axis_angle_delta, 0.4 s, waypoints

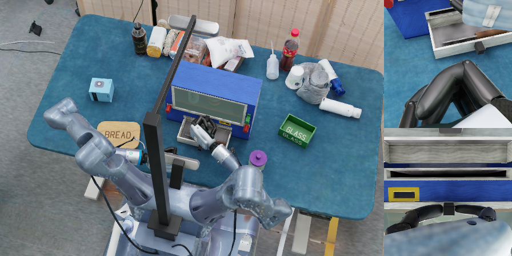R 407 -13 110, 96 -2 -27, 2 100 0, 17, tips -1 96 112, -14 114 144, -20 78 90, -37 80 83, -54 81 72. L 246 80 69, 72 -15 -68, -25 -97 -5, 24, tips -1 96 119, 19 117 149, 19 79 82, 36 83 73, 54 83 67. Camera -562 -215 1787, 47 13 -87, 26 -96 0

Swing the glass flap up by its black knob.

right position: -1.1 0.0 0.1; rotation: 0.00 1.00 -0.01 4.8; gripper: 0.0; index: 0.0 0.0 0.0; little: 0.0 0.0 0.0
left position: 0.0 0.0 0.0; rotation: -0.76 -0.65 -0.02 0.1; gripper: 2.9; thumb: 0.0 0.0 -0.1; index: 0.0 -0.1 0.0; ring: 0.0 0.0 0.0; little: 0.0 0.0 0.0
